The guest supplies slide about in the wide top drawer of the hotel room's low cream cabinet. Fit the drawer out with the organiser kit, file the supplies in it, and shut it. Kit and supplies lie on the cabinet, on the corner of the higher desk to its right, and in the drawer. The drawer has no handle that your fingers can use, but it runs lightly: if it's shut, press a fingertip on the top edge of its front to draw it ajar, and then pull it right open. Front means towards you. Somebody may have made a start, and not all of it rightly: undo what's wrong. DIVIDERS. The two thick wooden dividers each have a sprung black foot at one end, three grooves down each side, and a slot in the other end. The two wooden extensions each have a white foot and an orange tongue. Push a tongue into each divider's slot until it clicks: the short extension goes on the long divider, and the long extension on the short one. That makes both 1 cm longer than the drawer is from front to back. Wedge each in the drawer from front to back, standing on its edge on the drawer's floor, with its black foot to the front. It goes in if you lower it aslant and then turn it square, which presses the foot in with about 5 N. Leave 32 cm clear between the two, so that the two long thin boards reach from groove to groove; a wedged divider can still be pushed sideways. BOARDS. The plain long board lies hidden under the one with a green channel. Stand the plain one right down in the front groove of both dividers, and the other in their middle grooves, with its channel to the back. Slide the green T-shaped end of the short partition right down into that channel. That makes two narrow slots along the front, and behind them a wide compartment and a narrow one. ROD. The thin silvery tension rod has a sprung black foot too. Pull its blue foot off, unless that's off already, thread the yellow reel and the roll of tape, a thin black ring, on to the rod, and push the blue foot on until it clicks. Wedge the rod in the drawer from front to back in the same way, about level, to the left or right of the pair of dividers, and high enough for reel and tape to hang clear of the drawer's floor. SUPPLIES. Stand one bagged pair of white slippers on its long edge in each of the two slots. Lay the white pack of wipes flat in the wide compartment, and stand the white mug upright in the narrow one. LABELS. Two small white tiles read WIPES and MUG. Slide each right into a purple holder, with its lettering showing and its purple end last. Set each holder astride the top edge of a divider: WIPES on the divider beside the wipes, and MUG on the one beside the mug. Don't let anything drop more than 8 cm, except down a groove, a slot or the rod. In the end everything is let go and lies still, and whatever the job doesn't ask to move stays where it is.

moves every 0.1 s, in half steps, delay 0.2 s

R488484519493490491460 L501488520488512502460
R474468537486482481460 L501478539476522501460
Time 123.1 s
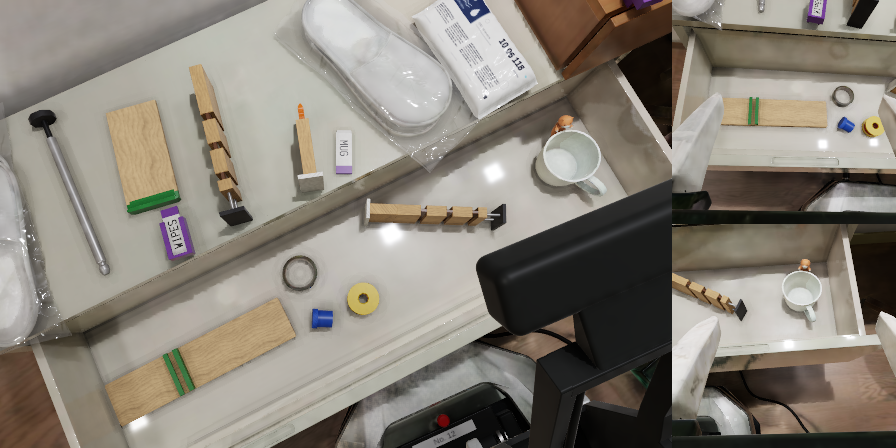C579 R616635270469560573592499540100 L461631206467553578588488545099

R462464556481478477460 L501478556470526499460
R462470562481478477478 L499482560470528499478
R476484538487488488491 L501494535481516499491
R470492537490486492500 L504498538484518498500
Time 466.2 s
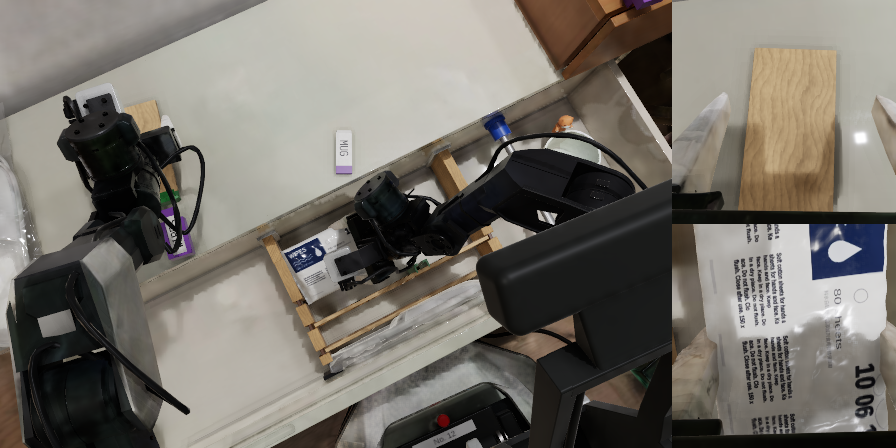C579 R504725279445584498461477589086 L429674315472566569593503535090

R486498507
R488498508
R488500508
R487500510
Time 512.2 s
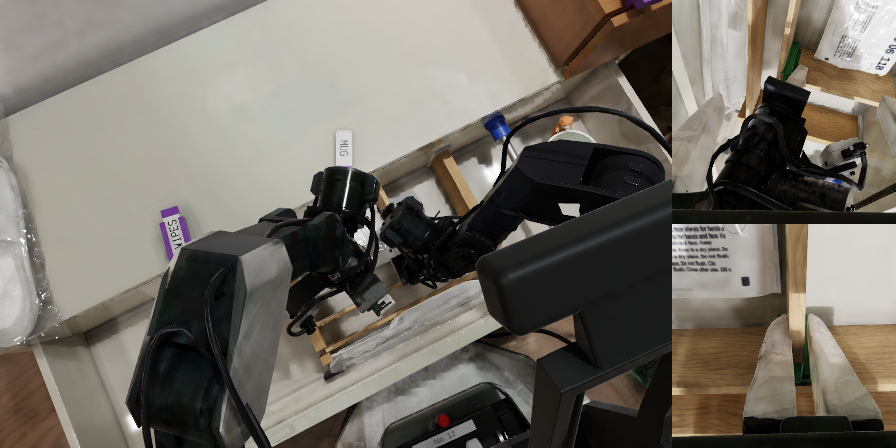C579 R536727278493599512590501544022 L508690266526597498444517581098

R500440496 L428478501506524511500
R498432495 L435480499504520510500
R507442505503494503500 L434482499506520511500
R529454514504488502500 L430482497506524511500
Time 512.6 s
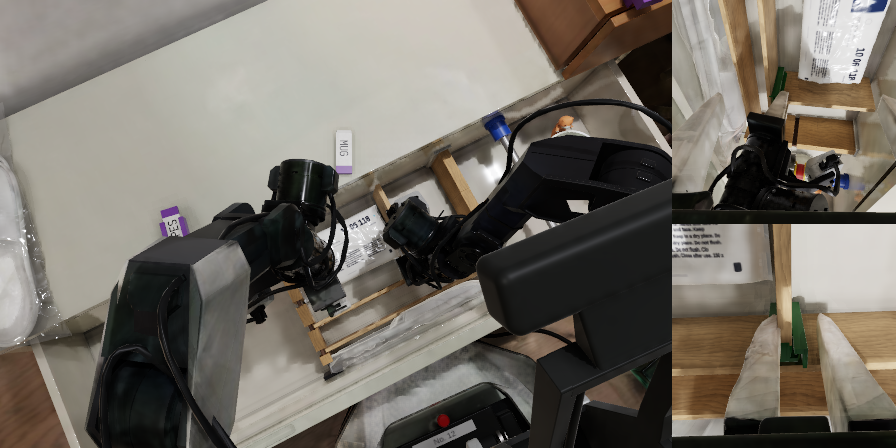C579 R536720277493599512590501544023 L495685267519598498456510589098

R533466514503490499500 L439484496504518510500
R542472524503488499510 L443484496504516510500
R552474530504480500510 L442486494504522510500
R564476535507482499506 L439484496506520511500
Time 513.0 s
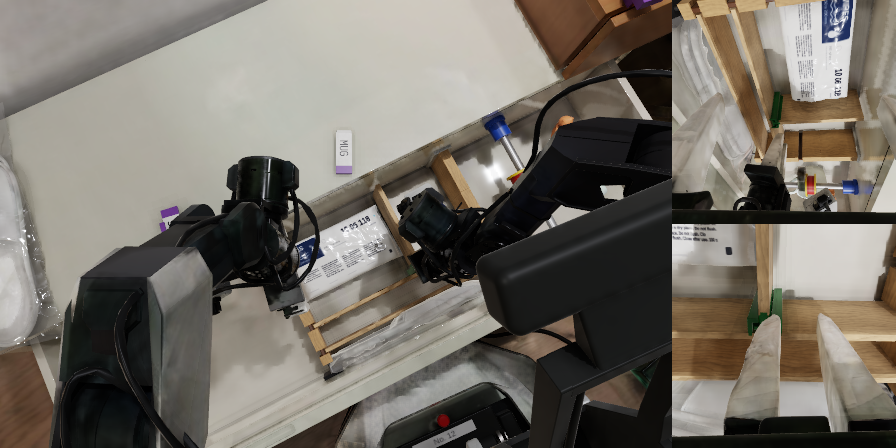C579 R541714279492599513586500551026 L484683267513599500469504595098

R564472535505482498500 L439484496506520511500
R562468532505480498500 L439486496506522511500
R560466533506484500500 L441486497506520511500
R561468531506484500500 L441486497508520512500
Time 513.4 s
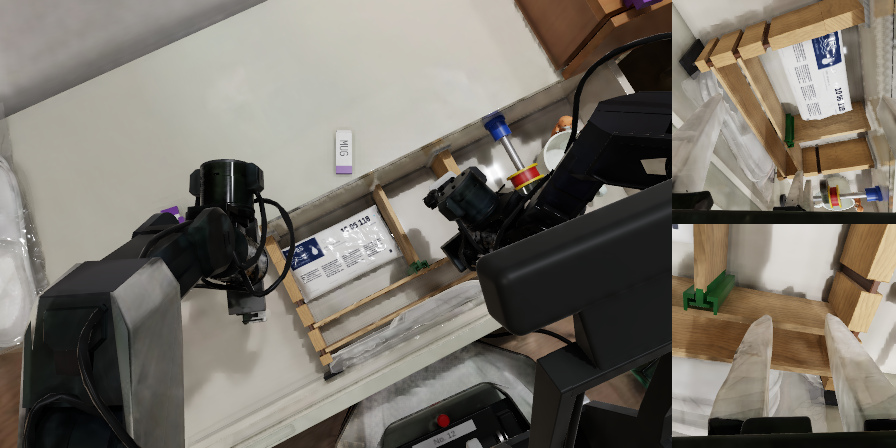C579 R555709285491599515576497565034 L472680265506600501488499599098

R562468532505480498500 L441488497508520512500
R561470531505482498500 L441488495506520511500
R561472536507484499500 L441488495506520511500
R565476535507482499500 L441488495506520511500
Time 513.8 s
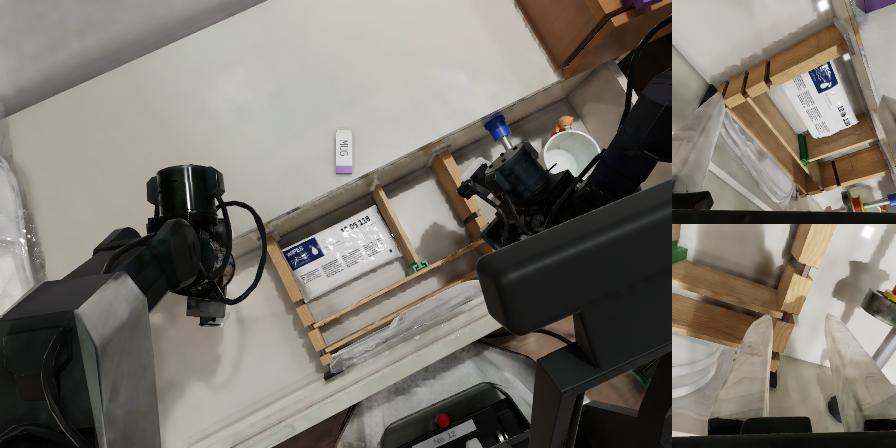C579 R566703291489598516565495576034 L460678265499600505505495600098

R564478533505482498500 L444490494506520511500
R564486533505482498500 L446490495507520509500
R565494535507480499500 L446490495507522509500
R566500534508482497500 L446490495507520509500
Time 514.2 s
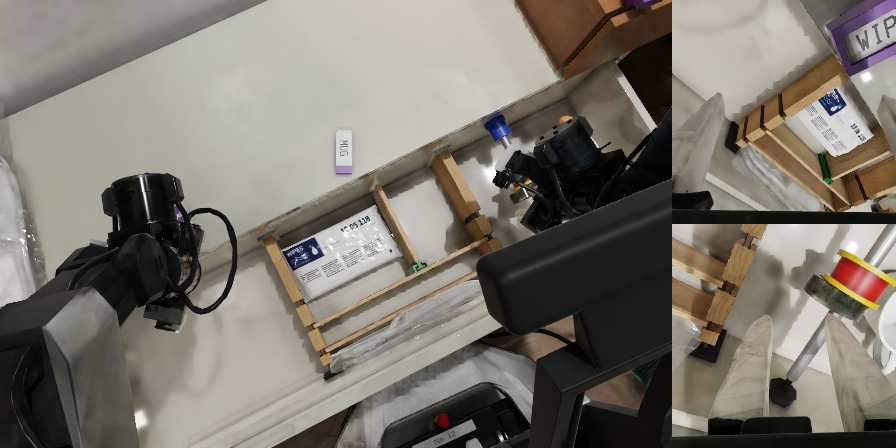C579 R578700297487598517552492585034 L449677264493599510522492597098

R564512533506484496500 L446492495506520511500
R561522531505482498500 L444492494508520512500
R560528529505484498500 L448494494507520509500
R557540524503486497500 L447494493507520509500
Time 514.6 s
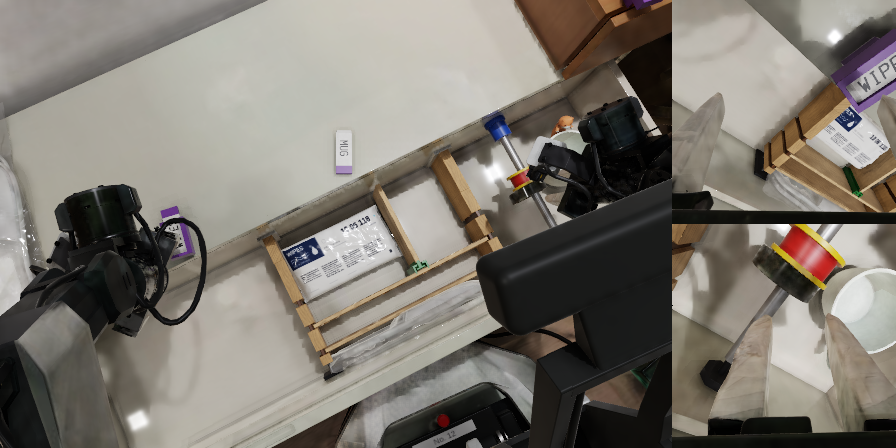C579 R589702303486597520540488591034 L440675264489598515536490593098

R553546524503486497500 L444494494506520511500
R551548523503488497500 L445494492506520511500
R528528516503494497500 L438494494508524512500
R510508508 L428494492507528514500
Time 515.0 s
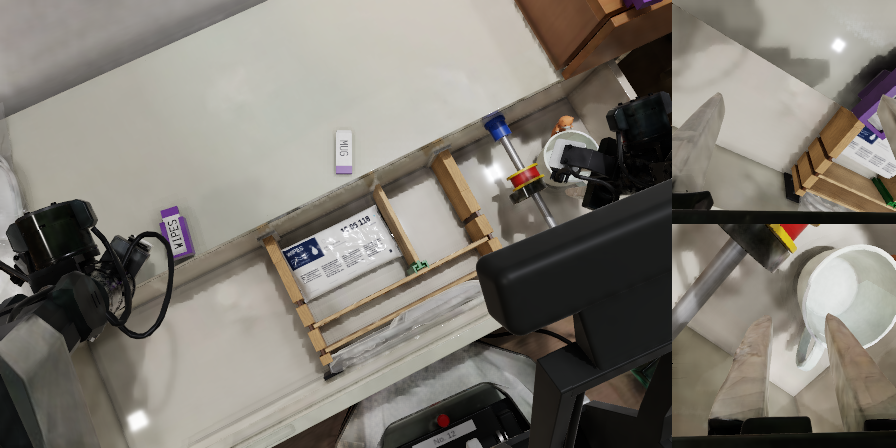C579 R600710307485597520529485595034 L430675263486597521552489585098

R496498505 L449496492504516510500
R495496507 L449500492505516509500
R495496507 L440502495507528509500
R496496505 L445502491504516510500
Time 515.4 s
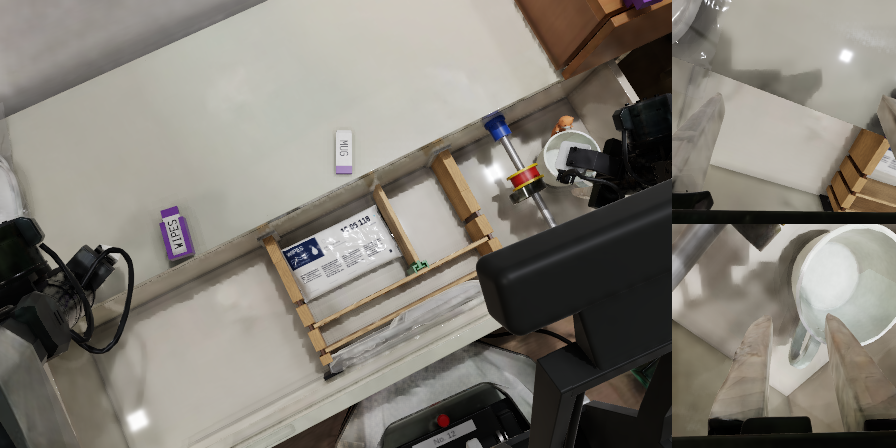C579 R603713308486597519528485595034 L418673263483594530568489572098

R496496505 L444502494504516510500
R496496505 L435498499508528512500
R496496505 L441500495506518511500
R496496505 L444502494504516510500
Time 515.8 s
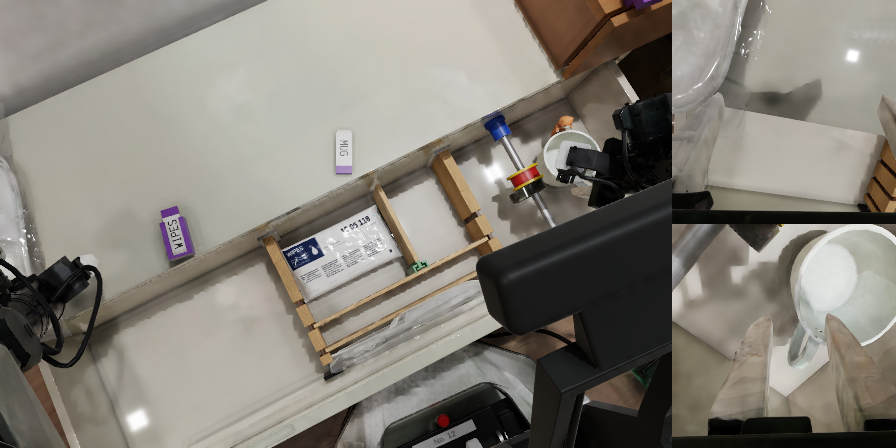C579 R603713308485597520528485595034 L406673262483591537581492558098

R496496505 L445500501507522509500
R496496505 L441500497506518511500
R497496503 L465502496501510507500
R497496503 L472500499502508505500
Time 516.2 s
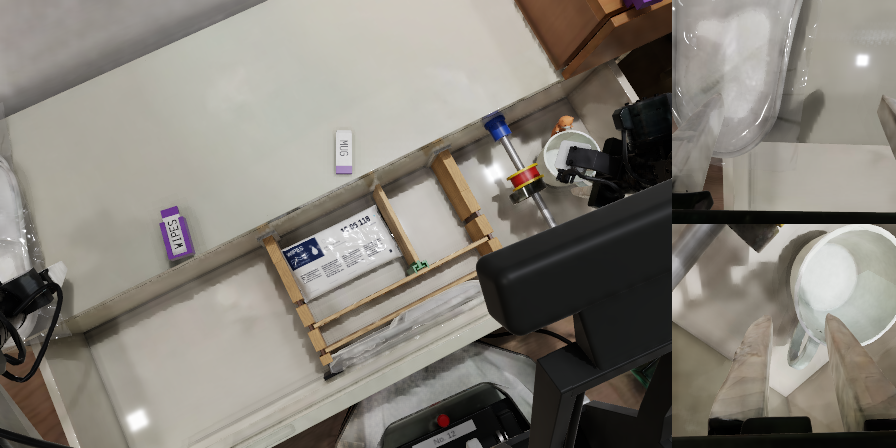C579 R603713308485597520528485595034 L396674261482589542588495547098

R497496503 L472498504505512504500
R496496505 L470500499502510505500
R497496503 L473502498502508505500
L480500501503506503500
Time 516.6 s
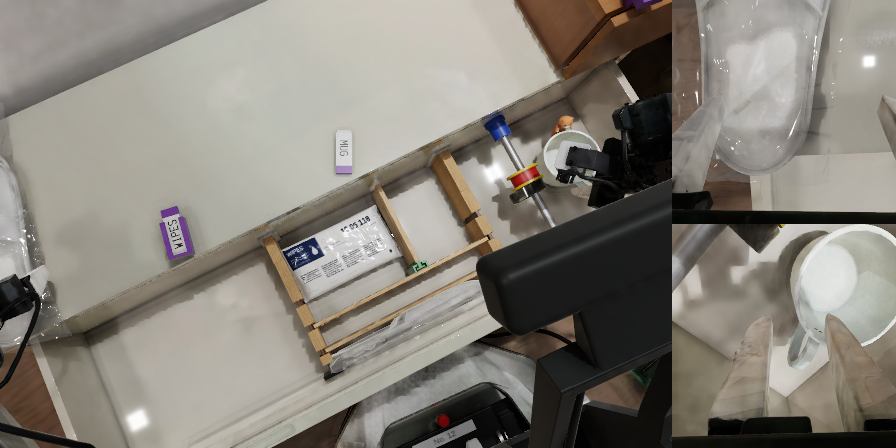C579 R602713308485597520528485595034 L392674261483588545591497542098

L482500501503506503500
L482500501503508503500
L482500501502506505500
L482500501500504504500
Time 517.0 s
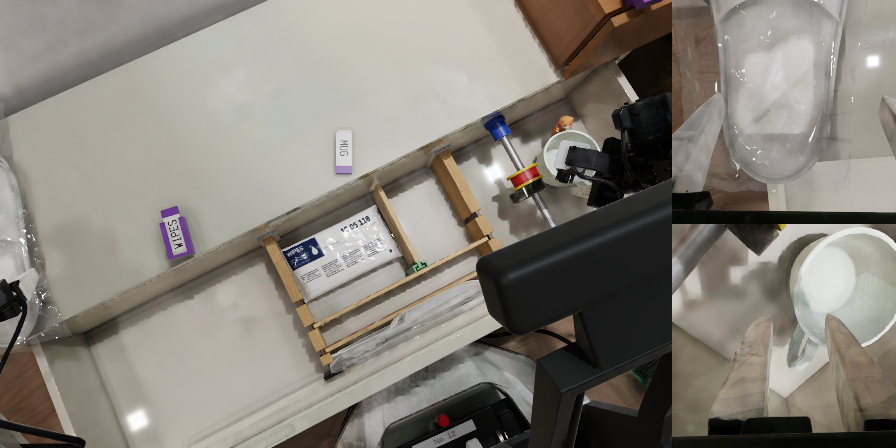C579 R602712309485597520527485595034 L388674261484587547593498536098

L490500503
L495498502
hold
hold
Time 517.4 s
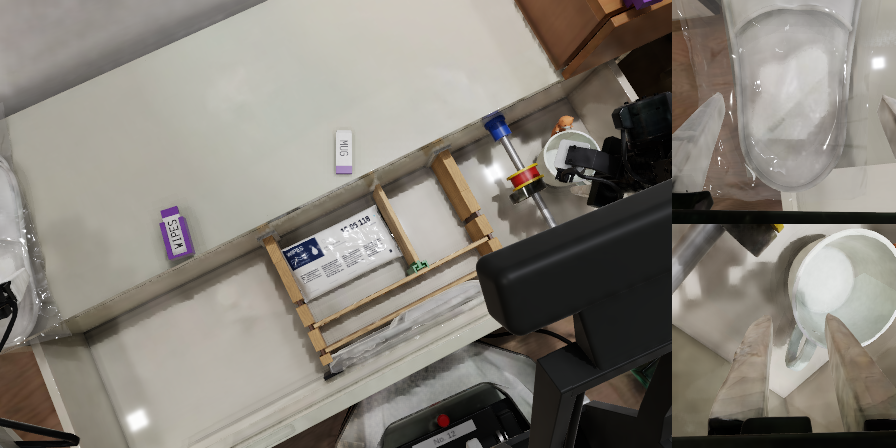C579 R602712309485597520527484595034 L385674261482586548594500535098

R503522503501490503500 L497522501
R506540507501484503500 L496540500
R512548503498486499500 L496548500500498500500
R509530499498492499500 L499530502
R502522501 L500522504
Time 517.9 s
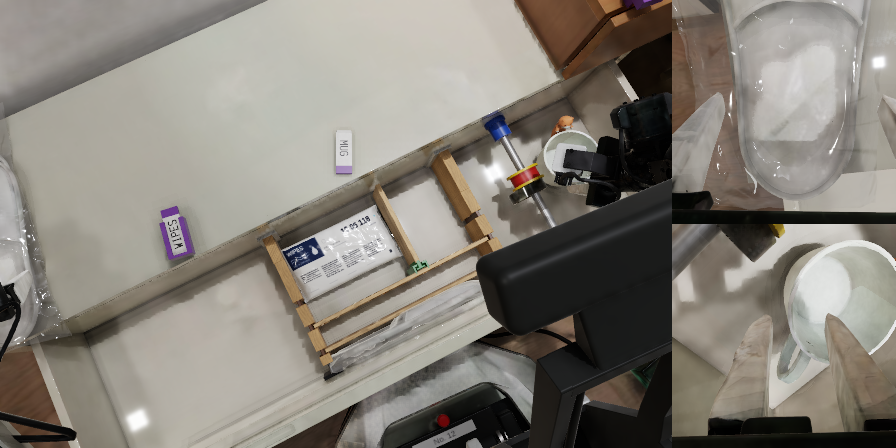C579 R602717310483596520518483597034 L384679261482586547594500535098

R500524500 L500520506
R500526500 L500522506
R503524499498498499500 L500522506
R502520501 L499516508
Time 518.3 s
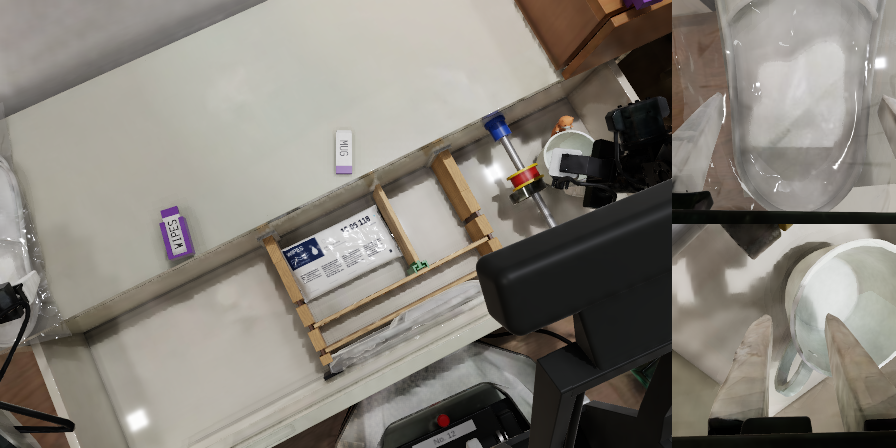C579 R602720311482596520517483597034 L384683261482586548594500535098

R500518500 L499514508
R501518498 L499514508
R501518498 L500514506
R501512498 L500508506
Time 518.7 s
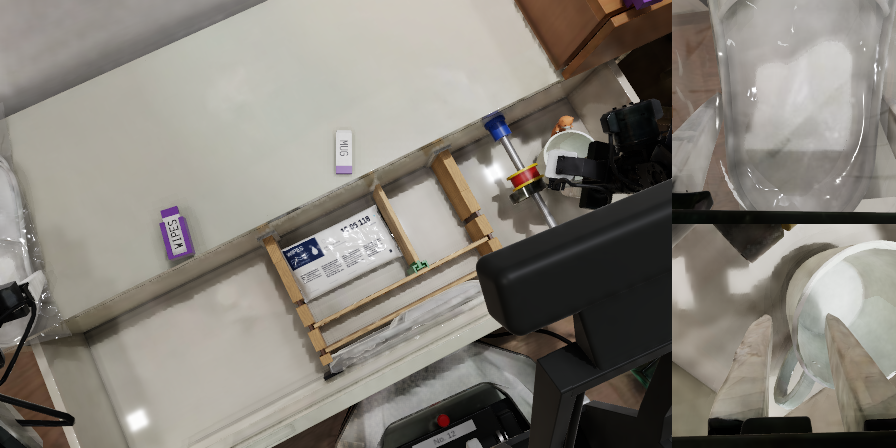C579 R602724311482596520516483597034 L384686262483586547594500535098

R501506498 L498502504
R501504498497498501466 L500500504
R501504498497498501466 L500500504
R501504498500500500481 L500500504
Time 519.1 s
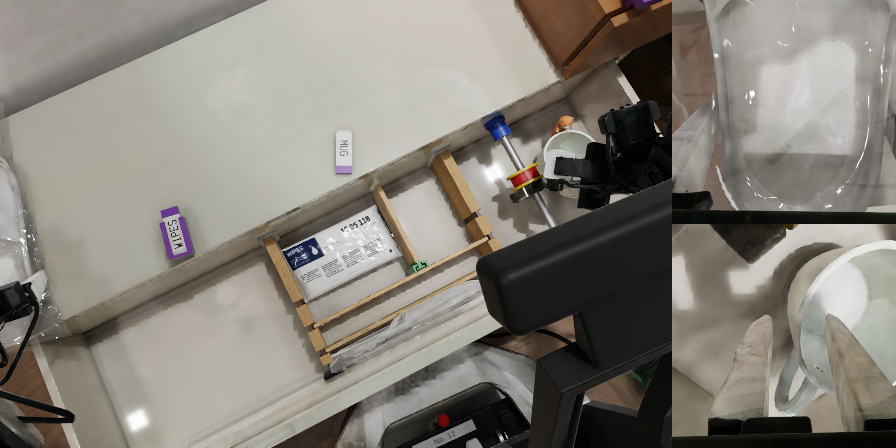C579 R602725311482596520515483597019 L384687262483586547594499535098

R502502496500502500495
R501502498500502500495
R501502498500500500495
hold
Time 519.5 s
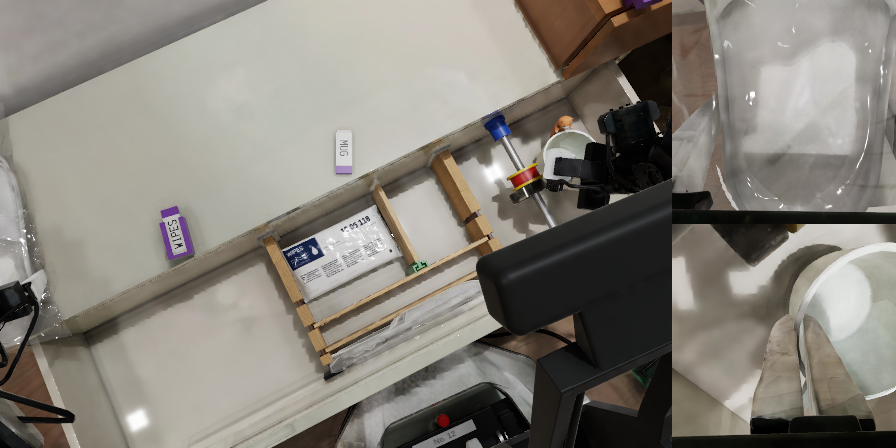C579 R602725311482596520515483597006 L384687262483586547594500535098

hold
hold
hold
hold
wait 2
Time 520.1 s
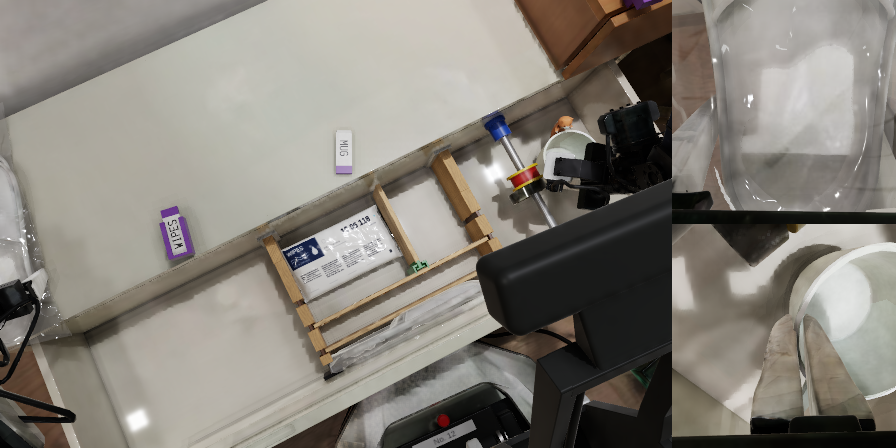C579 R602725311482596520515483597006 L384687262482586548594500535098

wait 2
R502472501 L500500500500500500460
R501442503 L500500500500498500460
R499430508504502502495 L500500500501500498460
R499422513509502504495 L500500500500500500460
R503420499506502502495 L501500498500500500460
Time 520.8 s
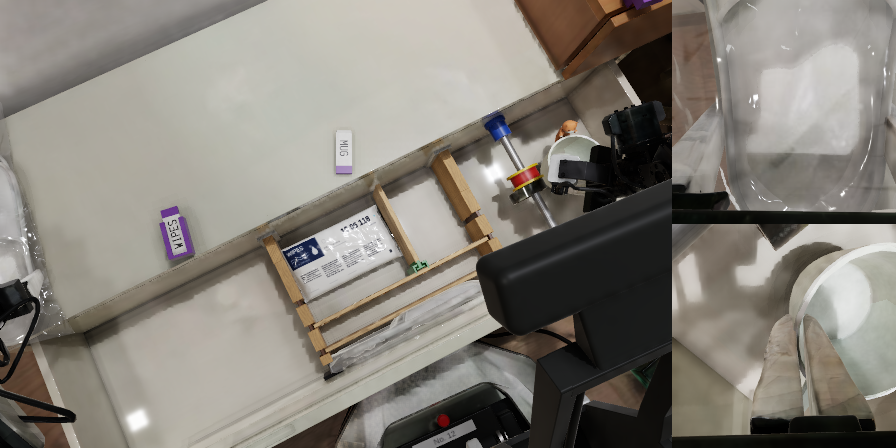C579 R603719309482597518515485598006 L384687263482586548593500536086

R506422490
R499422487504504502495
R494420482504506502495
R490422477502506501495
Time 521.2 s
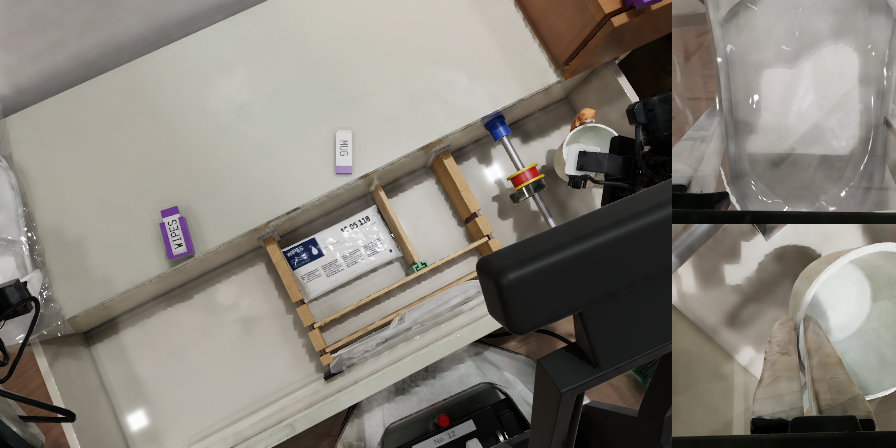C579 R604705307482596520517483597006 L384687263482586548593500536086

R474430474503506503495
R460438471504506502495
R454444466503504503495
R442458468503504503495 L508482490497502497490
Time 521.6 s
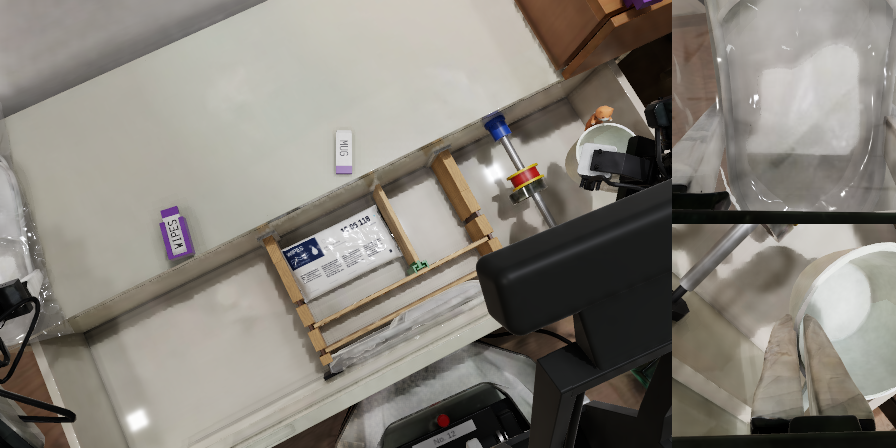C579 R601694302484597521522483596006 L384687263482586548593500536086

R437472470 L515462485496502494490
R429478469501502503495 L518446483498502495490
R426486474 L530448475497506492490
R421492483502500505495 L546458463495508487490
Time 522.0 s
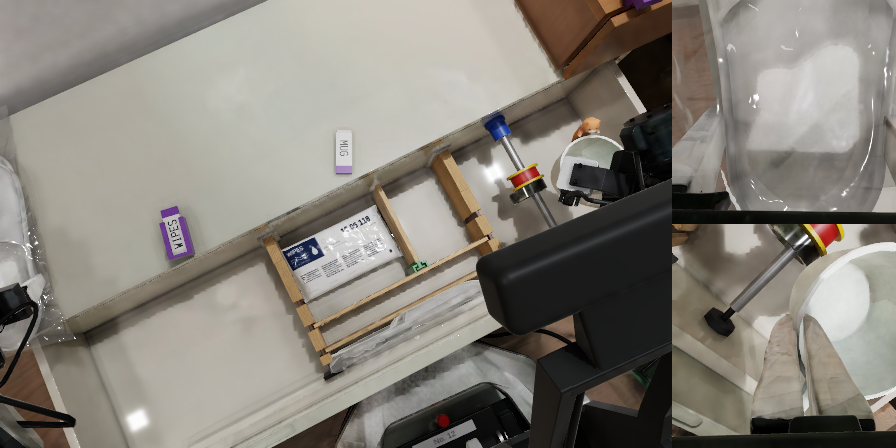C579 R589688294486597521527483595006 L387683260486587546594497535086

R420498484 L552466457492506484490
R451498488 L531478472496504490490
R449502492 L532472479495504491490
R440506495 L546466473493506486490
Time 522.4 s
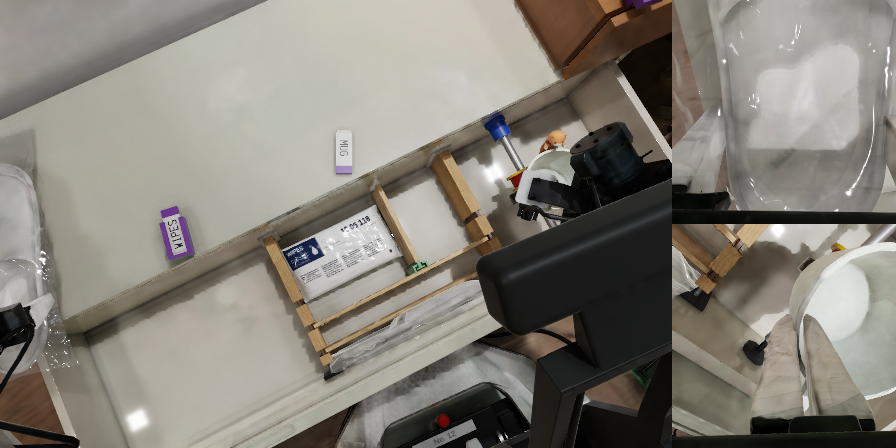C579 R576688289484596521526484595006 L396677253497590543595489530086

R418508490 L557456472493508484490
R447504493 L530468484497504492490
R446504500 L534470486495504491490
R438506503 L549464481495508487490
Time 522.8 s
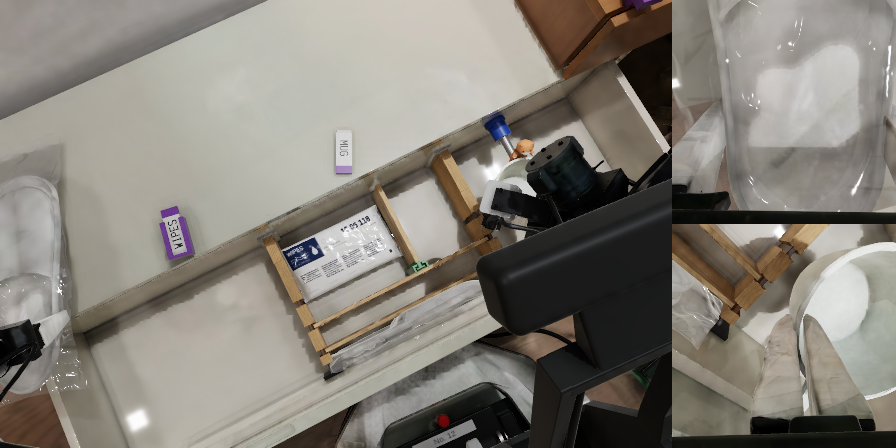C579 R567690287485597521526483595006 L404672249506592539595483527086

R418510501 L558454480493508484490
R446504500 L534466490497504492490
R448504507 L535468493497504490490
R437506511 L549462490495508487490
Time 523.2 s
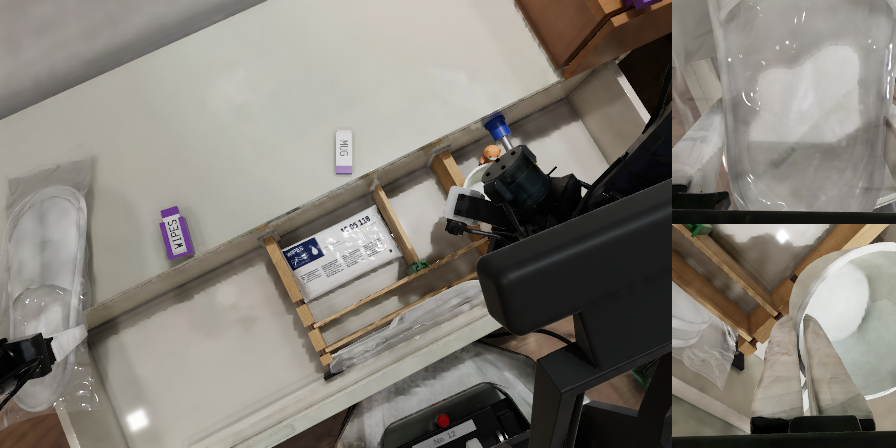C579 R555693286484596521526484595006 L414665244517593533594475524086

R417508512 L558454489493508484490
R445504508 L535464499499506493490
R461510510 L539468501497506490490
R467522512 L554464496495508487490
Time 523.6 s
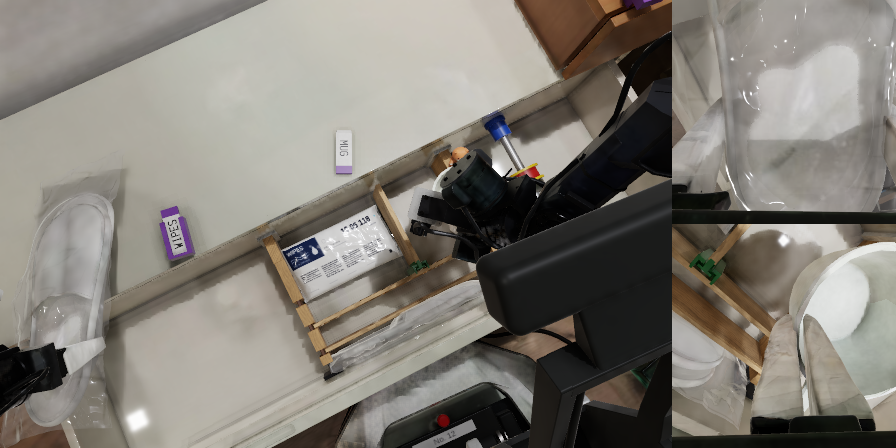C579 R544696287484596521526483595006 L423659241526592528592467521086

R461532512 L564456496493510484490
R475520509 L540468501497508490490
R488502508 L542472504496506490490
R491490511 L556470501493508484490
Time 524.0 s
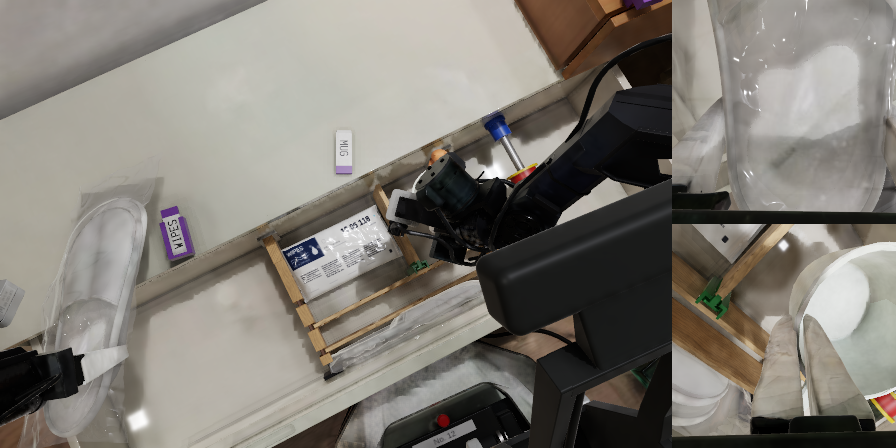C579 R539702288485597521526483595006 L433654240535591523590460518086

R493488512 L569464500492512482490
R494490508 L542474502497508490490
R496490509 L545480501496508488490
R497490507 L561482499492510482490
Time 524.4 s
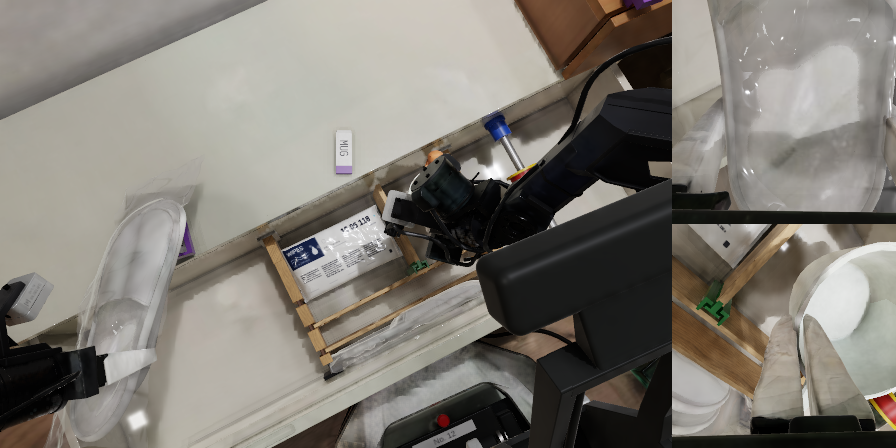C579 R538703288485597521526483595006 L443649239546587517586451516086

R496490509 L573480502491512479490
R496490509 L573490502491514479490
R495490507 L574500500490514477490
R495490507 L565506499489512478490
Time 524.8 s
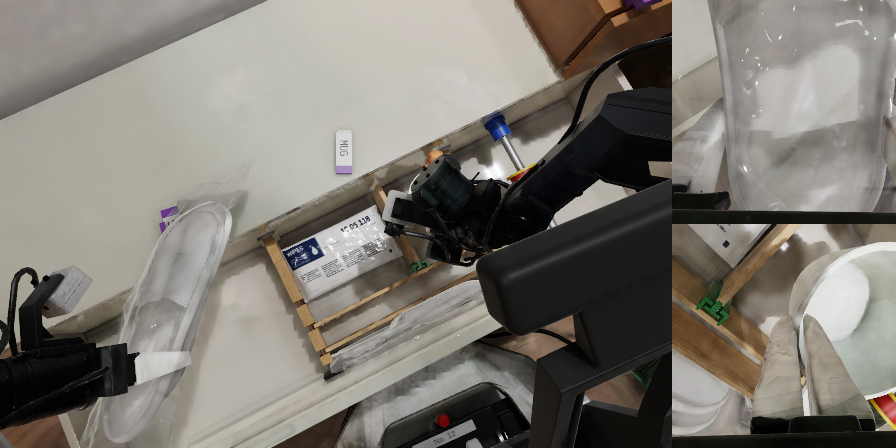C579 R538703288485597521526483595006 L455646239557581509580442514086

R495490507 L561524495489512478490
R495490507 L559538494489512478490
R494490508 L554544494488512478490
R495490507 L532526496493508486490
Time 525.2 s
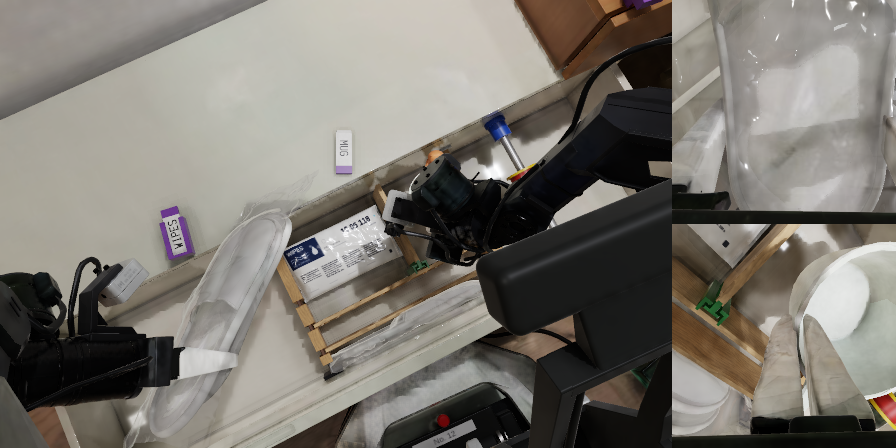C579 R538703288485597521526483595006 L468648239569572499572432512086

R495492507 L520526498495504491490
R498492506 L518528499497504492490
R498492506 L519530497497504490490
R496492505 L517526496497502492490
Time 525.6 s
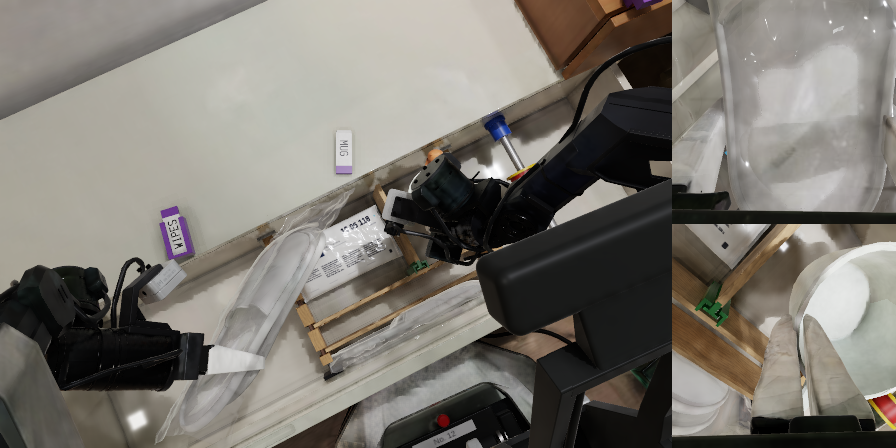C579 R538702288484596521526483595006 L474655238575566491567426512086

R498494504 L513520499498502495490
R498494504 L511516500498502495490
R498494504 L509514499498502495490
R498494504 L509514499498502495490
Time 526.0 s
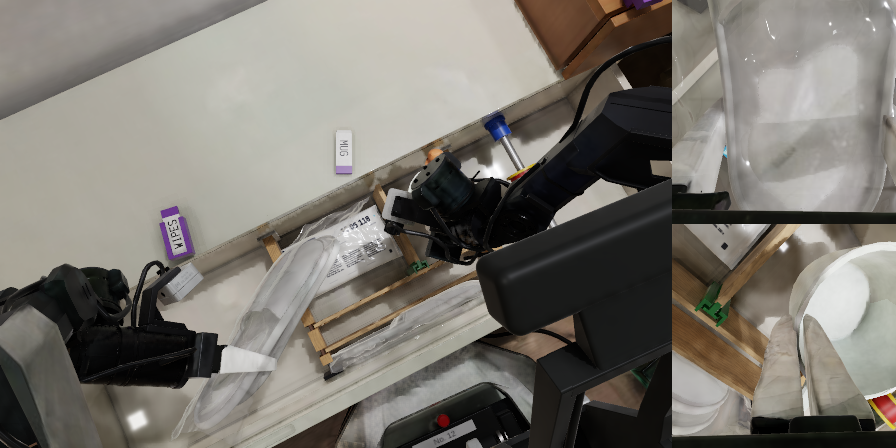C579 R538702288484596521526483595006 L477660237577562488563424512086

R498494504 L508512501500502496490
R498496504 L508512501500502496490
L506508502
L504504502
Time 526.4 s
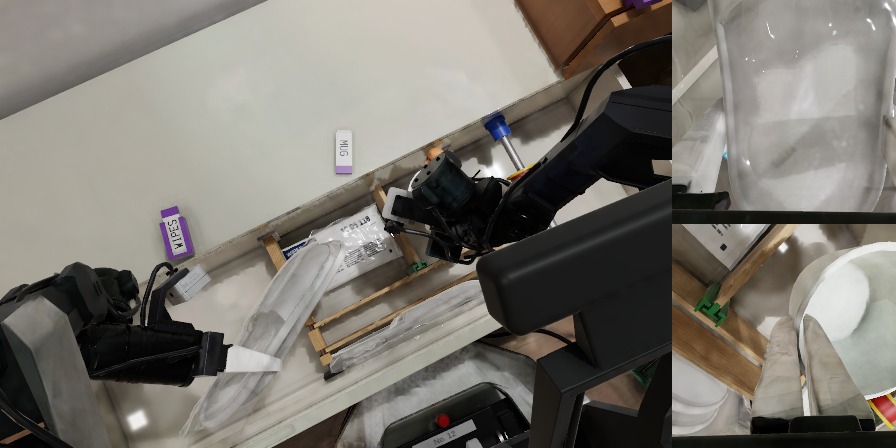C579 R538702289484596522527483595006 L478662236579560486561422513086

hold
hold
hold
hold
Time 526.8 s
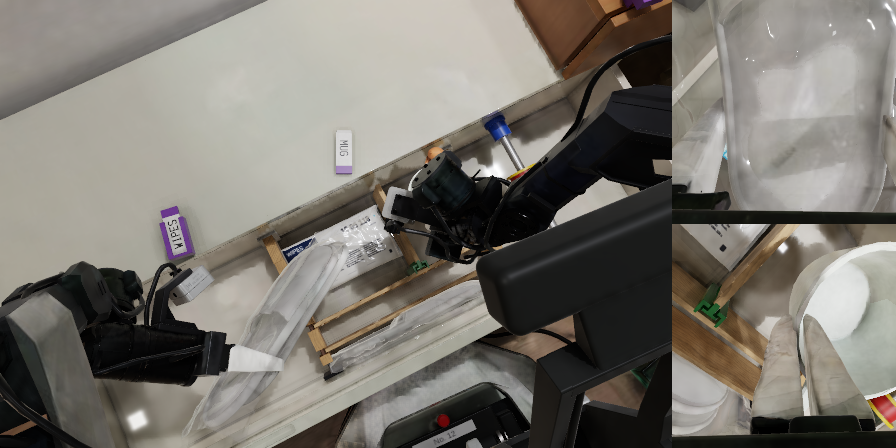C579 R538702289484596522527483595006 L479663236579559486561422513086

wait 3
R498506499500502500495
R498512499
R499516497498502499495
R500520496
R500520496496500498495
R500518496494500498495
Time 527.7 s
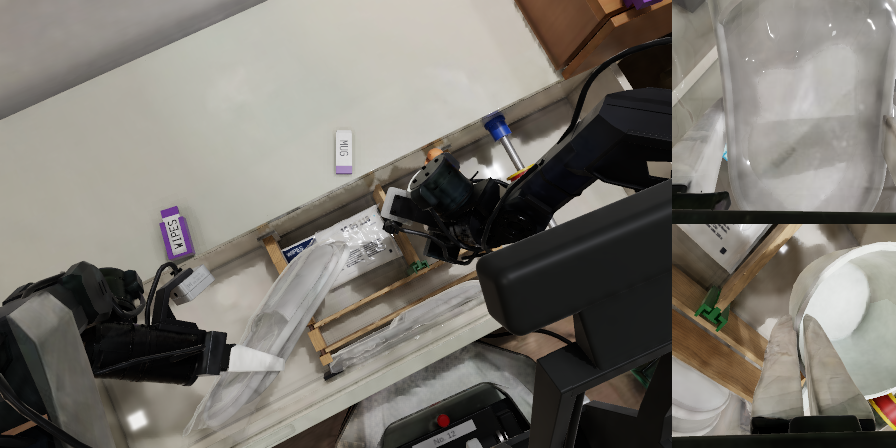C579 R538703289484596522528483594006 L479663236579559486561422513086

R499518497
R500518500
R501520498
R501520498
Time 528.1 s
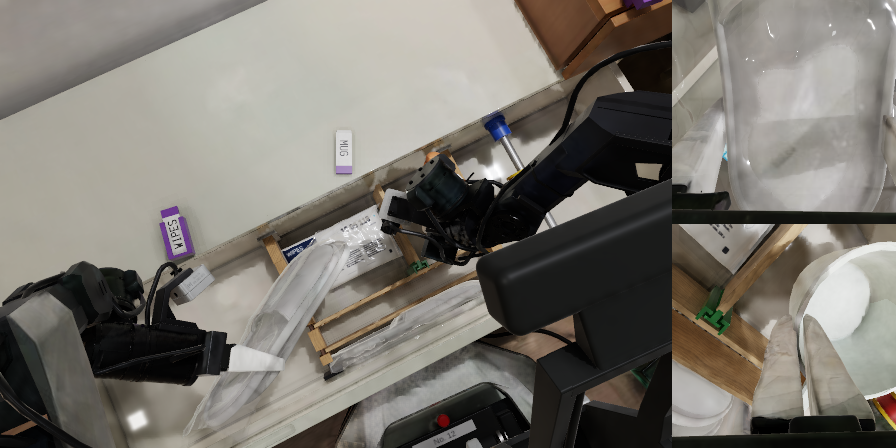C579 R538706288485597520528484595006 L479663236579559486561422513086

R500520500
R500518500
R500518500
R501518498
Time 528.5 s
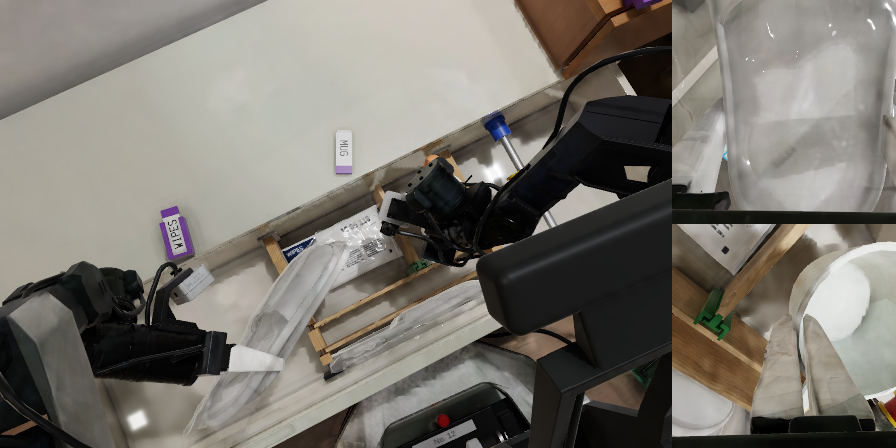C579 R538709288485597520529485594006 L479663236579559486561422513086

R501520498
R501520498
R501520498
R500518500
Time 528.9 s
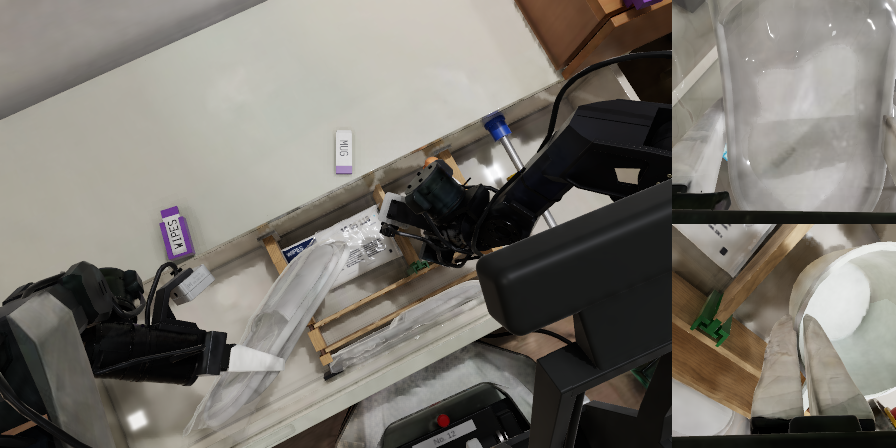C579 R538712288485597520529485594006 L479663236579559486561422513086

R500518500
R500520500
R503520499
R503520499
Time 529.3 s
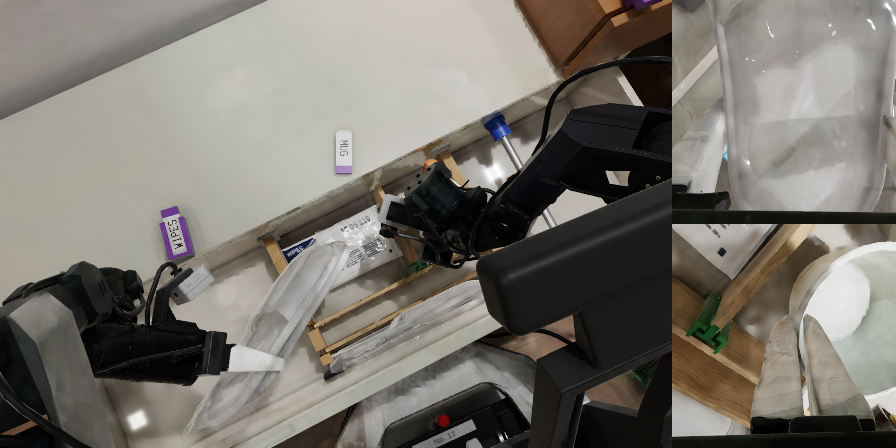C579 R538715288485597520529485594006 L479663236579559486561422513086

R501520498
R501518498
R501518498
R501520498497498497495
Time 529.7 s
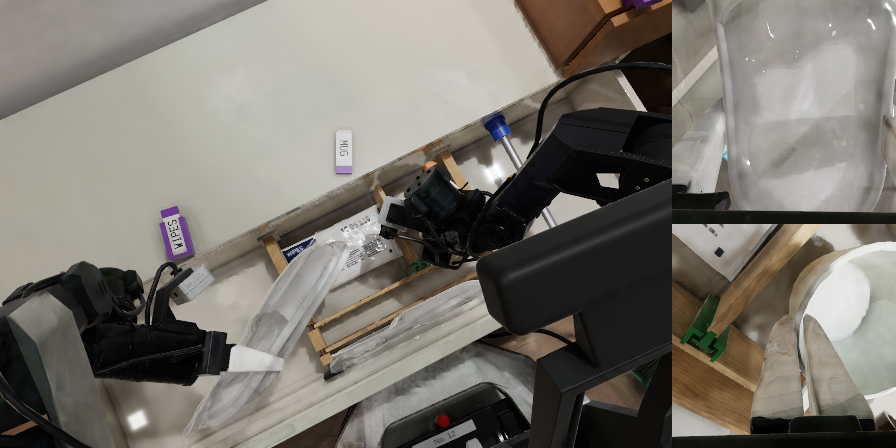C579 R538718288485597520530485594006 L479663236579559486561422513086

R502522496
R503522497
R504522495
R504522495
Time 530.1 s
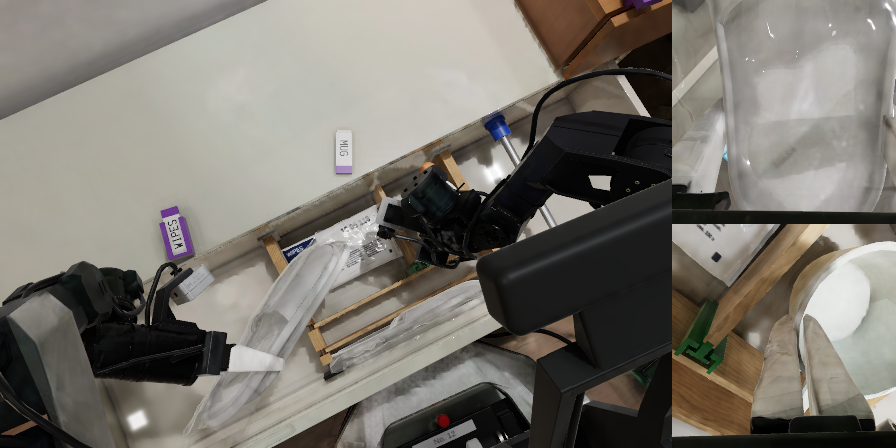C579 R538720289486597520529485594006 L479663236579559486561422513086

R504522495
R505522493
R504522495
R504522495
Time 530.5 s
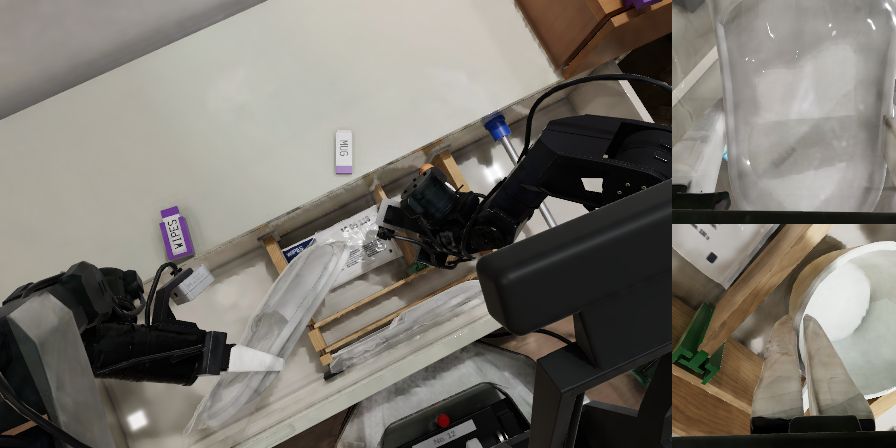C579 R538723289486597520529485594006 L479663236579559486561422513086

R505522493
R505520493
R505516493
R502512494
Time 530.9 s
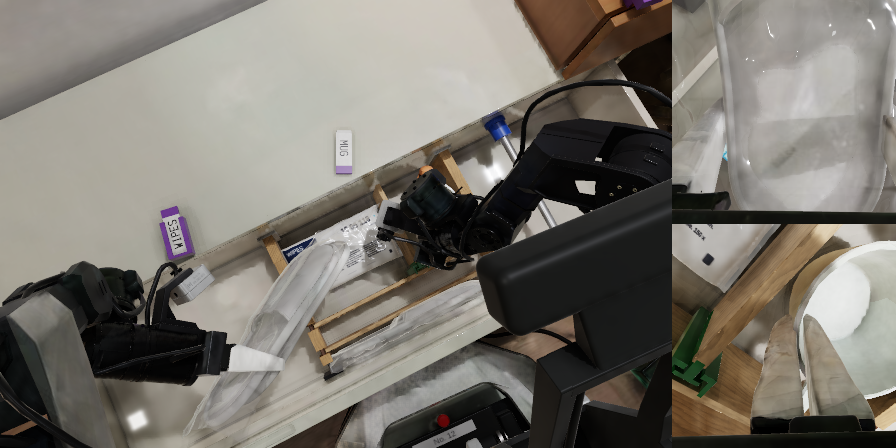C579 R538725289486597520530485594006 L479663236579559486561422513086

R505512493
R505512493
R505512493
R505512493
R500500500500500500495
hold
R503504497
R503504497
R503504497498500499514
R503504499498500499512
R503506497498498499508
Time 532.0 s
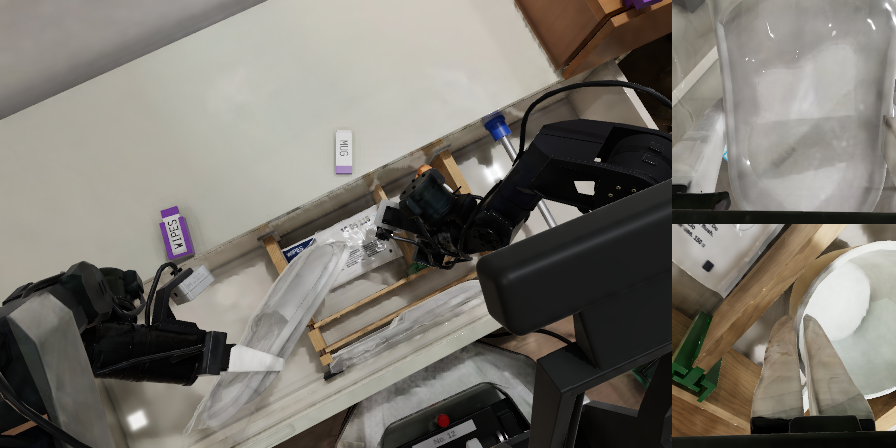C579 R537725289485597521530484594009 L479663236579559486561422513086

R504508495
R505508493
R505508493
R506472492
R508436490
R502406490
